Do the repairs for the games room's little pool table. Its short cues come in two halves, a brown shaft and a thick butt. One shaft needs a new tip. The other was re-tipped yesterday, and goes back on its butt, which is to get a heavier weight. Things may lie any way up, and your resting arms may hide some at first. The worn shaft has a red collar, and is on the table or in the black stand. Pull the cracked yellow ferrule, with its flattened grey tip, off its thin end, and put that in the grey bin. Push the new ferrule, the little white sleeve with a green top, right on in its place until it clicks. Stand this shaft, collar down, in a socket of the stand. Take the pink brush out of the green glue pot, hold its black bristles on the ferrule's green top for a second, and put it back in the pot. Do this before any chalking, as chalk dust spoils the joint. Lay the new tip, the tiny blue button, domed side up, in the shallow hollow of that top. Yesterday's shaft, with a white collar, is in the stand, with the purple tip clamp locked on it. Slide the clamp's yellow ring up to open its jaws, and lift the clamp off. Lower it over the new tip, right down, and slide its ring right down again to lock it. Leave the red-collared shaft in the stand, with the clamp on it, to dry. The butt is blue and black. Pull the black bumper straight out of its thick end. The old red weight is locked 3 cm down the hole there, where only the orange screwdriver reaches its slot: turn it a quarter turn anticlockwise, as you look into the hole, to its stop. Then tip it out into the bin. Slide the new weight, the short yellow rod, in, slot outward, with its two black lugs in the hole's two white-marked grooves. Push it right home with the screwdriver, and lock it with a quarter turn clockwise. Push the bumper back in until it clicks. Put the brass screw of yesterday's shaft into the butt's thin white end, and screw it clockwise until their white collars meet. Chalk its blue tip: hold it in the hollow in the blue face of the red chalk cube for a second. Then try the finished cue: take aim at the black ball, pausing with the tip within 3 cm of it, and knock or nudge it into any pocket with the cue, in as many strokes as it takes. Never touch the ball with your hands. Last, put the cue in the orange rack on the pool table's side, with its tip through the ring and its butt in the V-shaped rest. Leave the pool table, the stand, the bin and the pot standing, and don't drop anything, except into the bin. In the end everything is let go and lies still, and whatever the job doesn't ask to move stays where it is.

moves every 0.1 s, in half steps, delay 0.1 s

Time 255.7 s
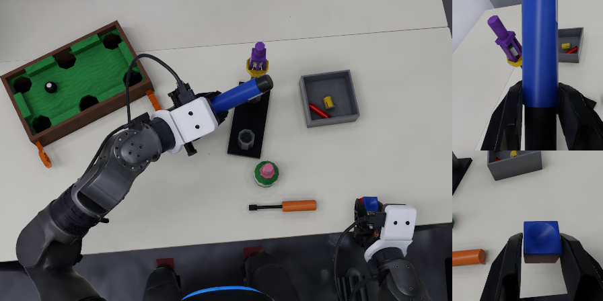C575 R566723291495552585599515496025e581670218 L499689324570542557543539418027e438682266

R563526493491526487490 L475502530535502513490
R555532491491528485490 L478500528539504511490
R555538491491534483490 L473504532545506512490
R549552488492536481490 L467514537553506515490
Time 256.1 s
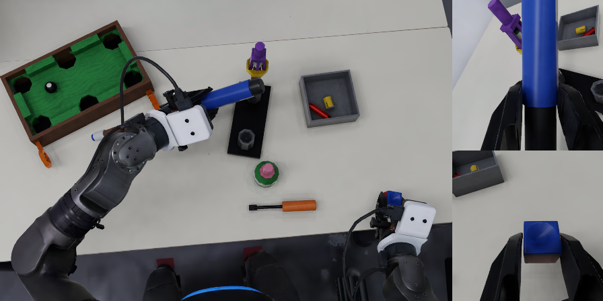C575 R577723294516548586597510477025e580675218 L495695328568538562536556426027e437685263

R538562481490534481490 L469512535557508513490
R520572478487520485490 L471510532557508511490
R508576475485508491490 L474510528557508509490
R504566474483498492490 L474512526557506509490
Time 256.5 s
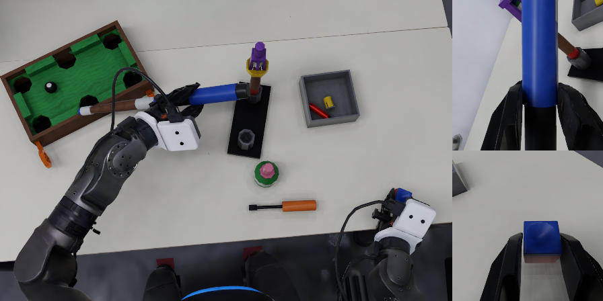C575 R581731294532545583592505462025e578684218 L489702333568525569528578444027e437690260

R502554478484496495490 L476514522557506509490
R500538482486496495490 L483504515538504505490
R500530482488498495490 L494494505520504502490
R500522482488498495490 L498478504510502497490
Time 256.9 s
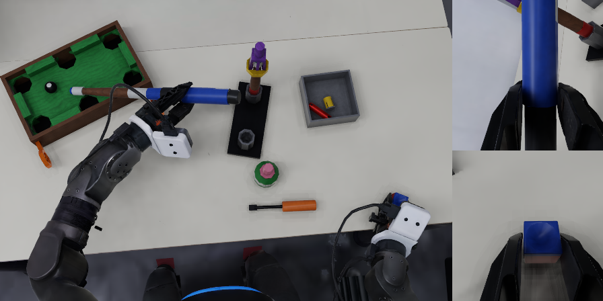C575 R581735293532546583592504462025e577687218 L486707336568515571522589461027e439692261

R499520484488498497490 L502474504508502495490
R499520484488498497516 L500472504508502495490
R499520484488498497516 L500472504508502495490
R499516486490498497514 L500478504506500497490
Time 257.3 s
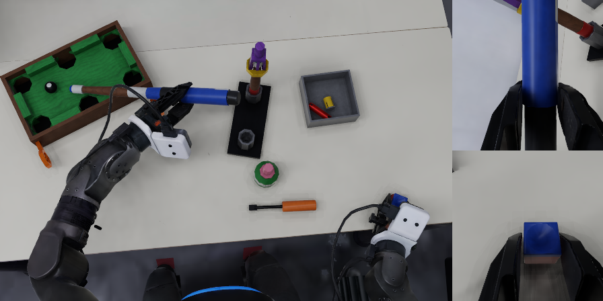C575 R581736293532547582593503462038e576687218 L487706336570512571522590462027e439692261

R499512490492498497500 L498486504
R501506494 L500492502
L500494500
hold
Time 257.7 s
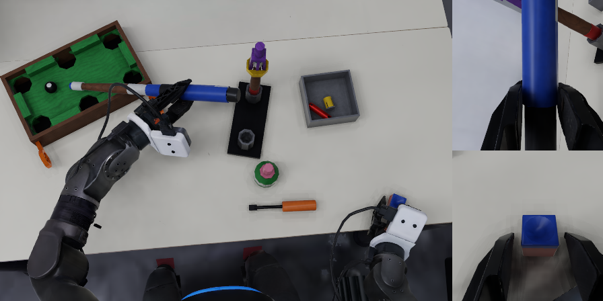C575 R581737292532549581593501463040e577686218 L486704336569511571523590464027e439692261

R493482485
R488464471
R474450458503496508500
R461444459511492517500e492448451
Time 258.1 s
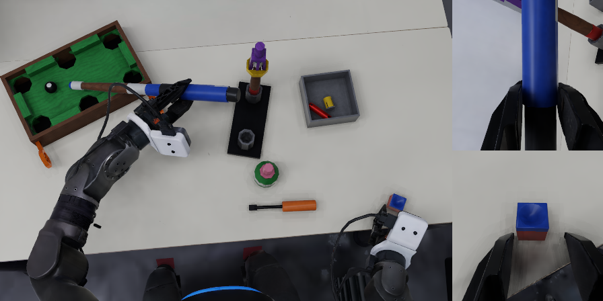C575 R580734285532552579593499463040e577682214 L486704336569511571523590464027e439692261

R468456473511492515500e489464463
R458460480512490519500
R444464477510484525500
R446468475510486525500
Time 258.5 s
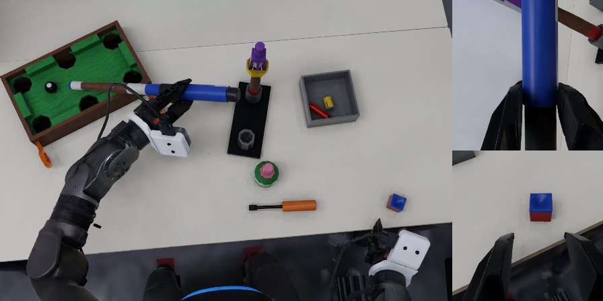C575 R573728278521553582595511469040e576675208 L486704336569511571523590464027e439692261

R437468487510486527495
R426468494510484529495
R432474492508486527500
R430476500506484527500
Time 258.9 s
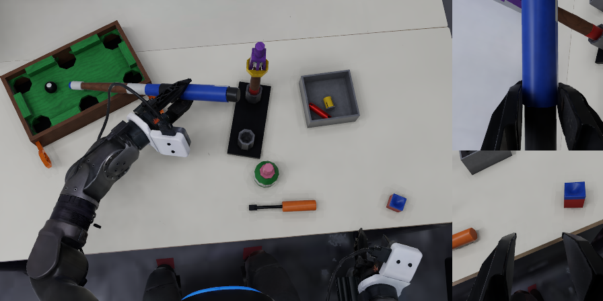C575 R562724276505552585594526479036e575670206 L486704336569511571523590464027e439692261

R423476505506482527500
R423480505506484527500
R421484509504484526500
R416484515504482524500
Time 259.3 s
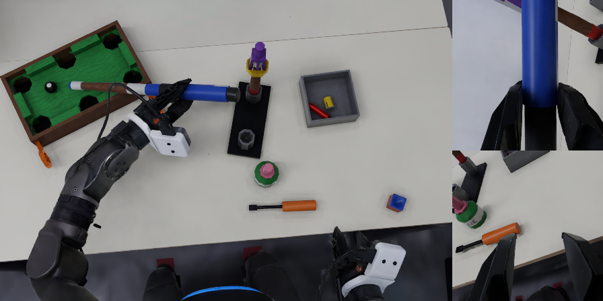C575 R550720278489548587591539490036e575671207 L486704336569511571523590464027e439692261

R416484517502480524500
R416488519500480524494
R416490521500482526494
R414492521498482526500
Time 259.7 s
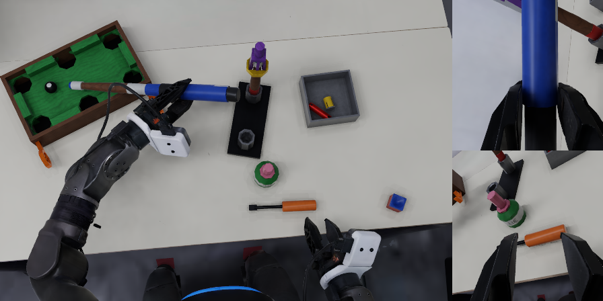C575 R536717283472542586587550503030e576679211 L486704336569511571523590464027e439692261

R414496521498480526500
R414496523496480524500
R414498523496480524500
R416506521494478522500
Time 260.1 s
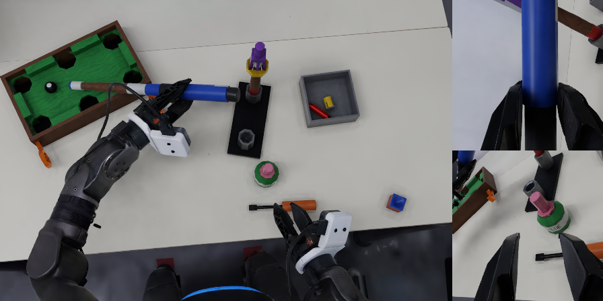C575 R522715289457536583579560514030e575690219 L486704336569511571523590464027e439692261

R416508521494478522500
R418508521494478522500
R416508523494478520500
R416510523496476520500
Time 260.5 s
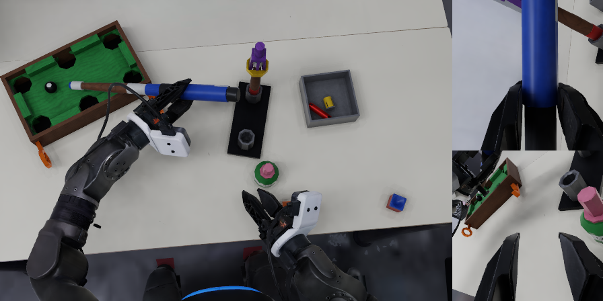C575 R509716295444530577569568523030e570700229 L486704336569511571523590464027e439692261

R414508523496476520500
R416512523496476520500
R416510523496474520500
R422510519496476520500
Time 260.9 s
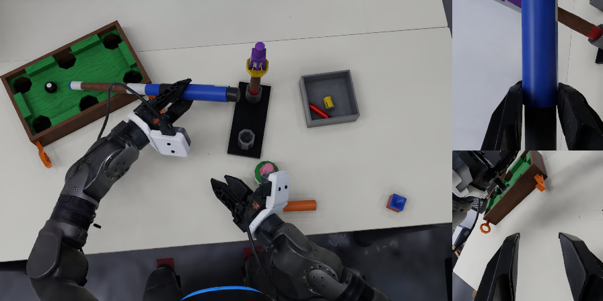C575 R495717300431524569558575532030e563707238 L486704336569511571523590464027e439692261

R443508511497482514500
R451506508497486512500
R453500508499486512500
R451496508499486514500
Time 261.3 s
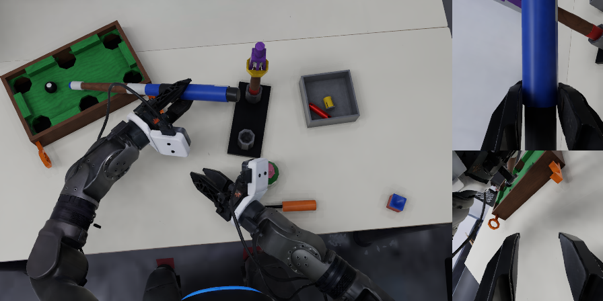C575 R487720303425521562551578536030e558709245 L486704336569511571523590464027e439692261

R459496507499488512500
R466496503499490510500
R470492503501492510500
R470490501501492510500
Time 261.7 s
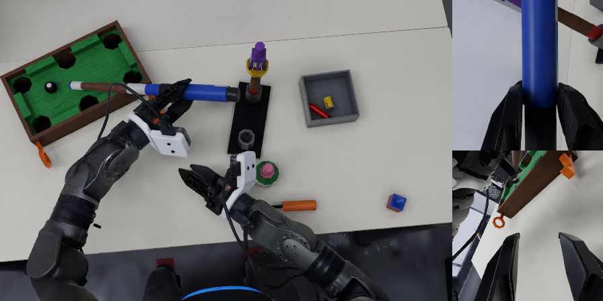C575 R482722305421519559547580537030e555710248 L486704336569511571523590464027e439692261

R472488504501492510500
R472488504501492508500
R472488502501492508500
R476486500501494508500
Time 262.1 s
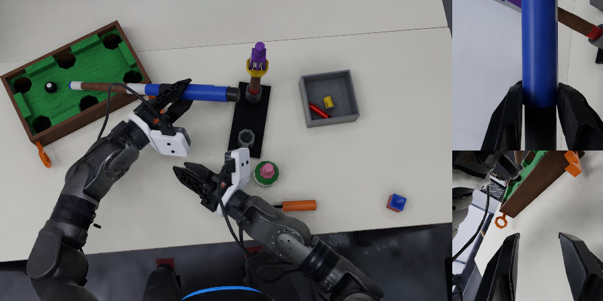C575 R480722306419517557544581539030e553710250 L486704336569511571523590464027e439692261

R482484498501496508500
R486482497501496506500
R486480497501496506500
R486480497501496506500
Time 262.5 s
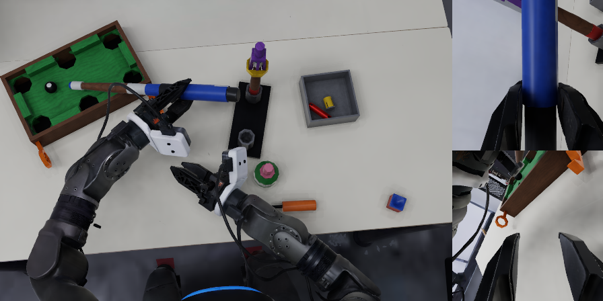C575 R479723306419517556544581539030e552710250 L486704336569511571523590464027e439692261

R486480497501496506500
R488484497502496504500
R492490497
R496494500
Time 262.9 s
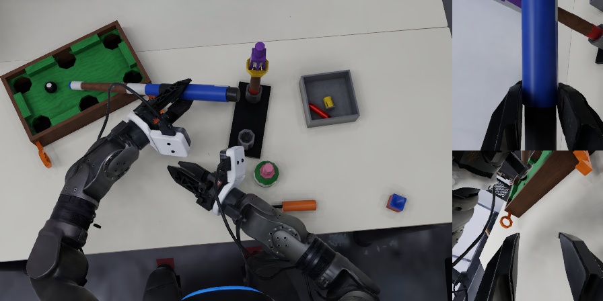C575 R478721306418515555541582540030e552710251 L486704336569511571523590464027e439692261

hold
hold
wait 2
L492504503
L485506507500498500490
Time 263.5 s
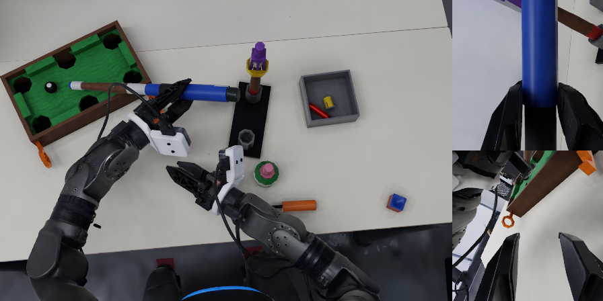C575 R478721306418515555541582540030e552710251 L486704336570510571523590464027e439692261

L481508510498496500490
L489506507
L492506505498496498490
L490506505
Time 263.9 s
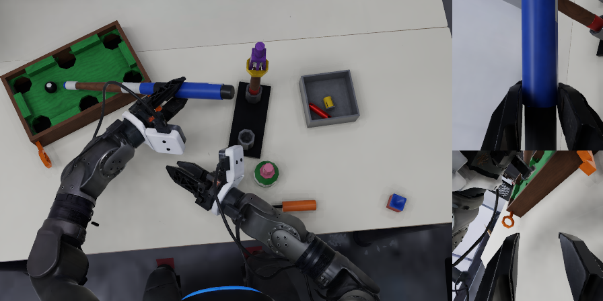C575 R478720306417515555541582540030e552710251 L484705337568511572524590464027e440691262

L487506507
L485508509498496498490
L492504505
L496502504
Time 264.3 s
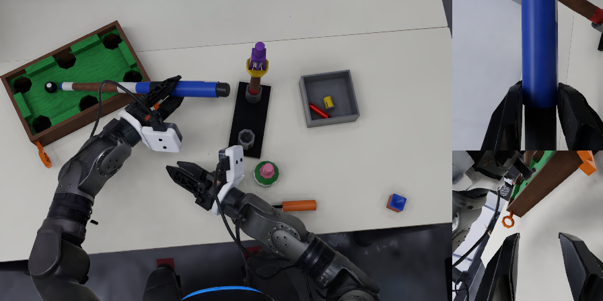C575 R478720306417515555541582540030e552710251 L482706338567512573525590463027e440691262

hold
hold
hold
hold
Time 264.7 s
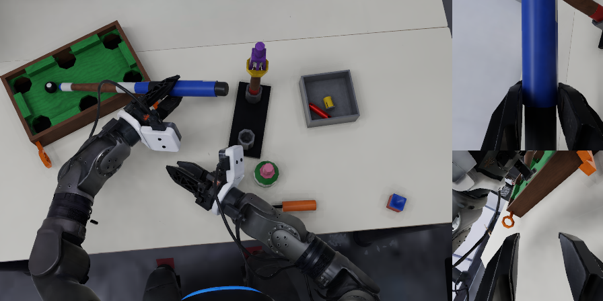C575 R478720306418515555541582540030e552710251 L481706339567512574525590463027e440691262

hold
hold
L500500502
L498502504
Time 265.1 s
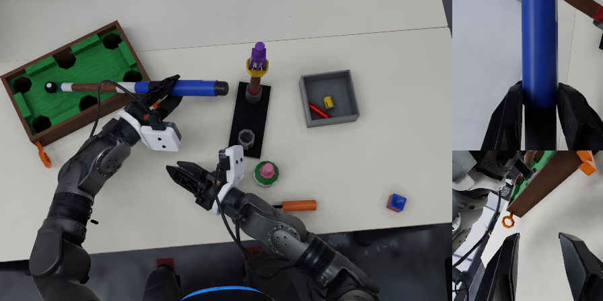C575 R478720306418515555541582540030e552710251 L481706339567511574526590464027e440691262

hold
hold
L492504499
L486506501
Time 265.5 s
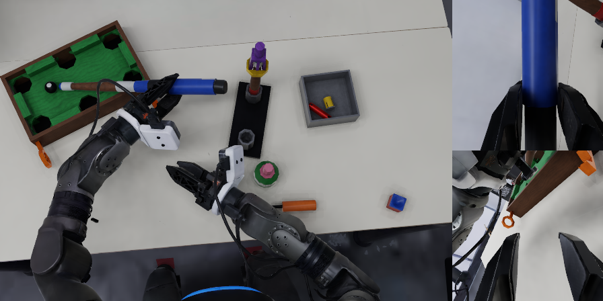C575 R478720306418515555541582540030e552710251 L481706339567511574526589464027e441691263

L470506503
L459504505
L453506504
L451506504
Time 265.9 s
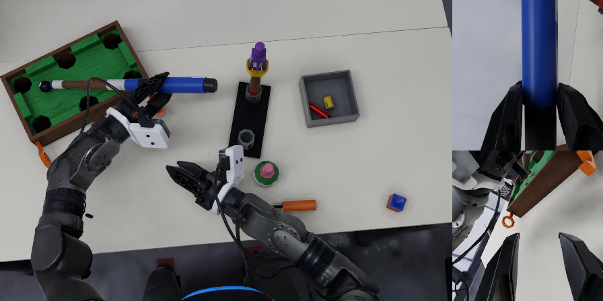C575 R478720306418515555541582540030e552710251 L475706340567510574526590464027e441689264

L468488501
L482472494
L497454494
L504440500
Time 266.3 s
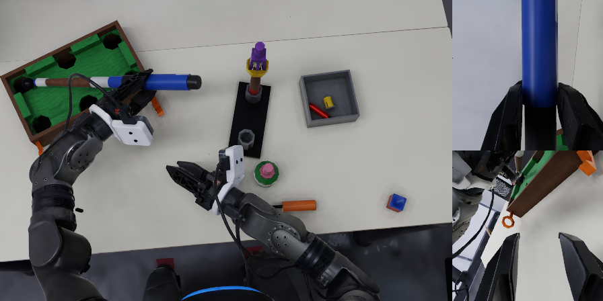C575 R478720306418515555541582540030e552710251 L470701341566511574525590464027e440687265

L504462500
L500486500
hold
L494504499
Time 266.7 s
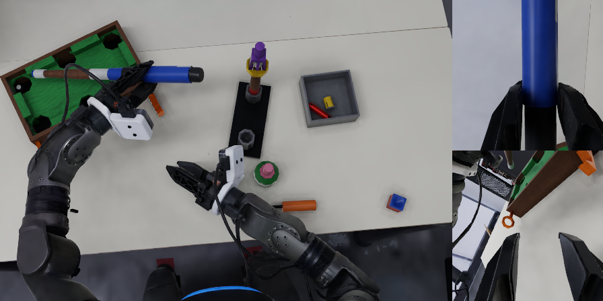C575 R478720306418515555541582540030e552710251 L471696341567510573526590464027e438686264

L496504500
L496504500
L496504500
hold
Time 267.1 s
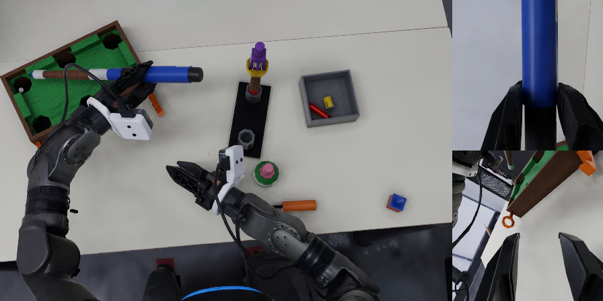C575 R478720306418515555541582540030e552710251 L471697341567511574526590463027e437686263

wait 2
L500510500489490507490
L502520500481480512490
L512524501474474518490
L522522504474474518490
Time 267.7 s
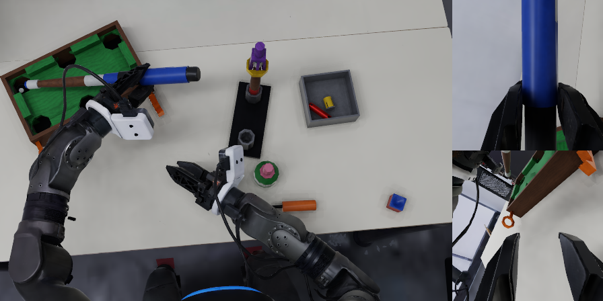C575 R478720306418515555541582540030e552710251 L470700341558522578524587458027e435686261

L517526508474472518490
L513532509472470518490
L511532513472468518490
L515532511474470518490
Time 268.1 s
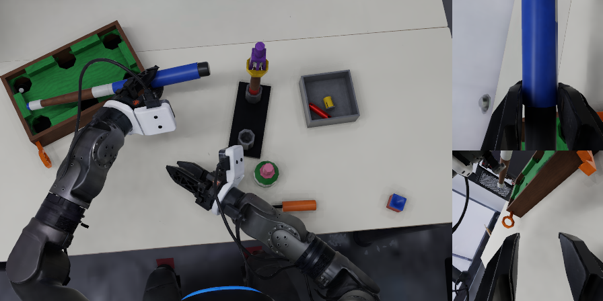C575 R478720306418515555541582540030e552710251 L474705342542541581525581447027e436686262

L511536515472468518490
L511538515473468514490
L504546518471468508490
L502550518470470503490
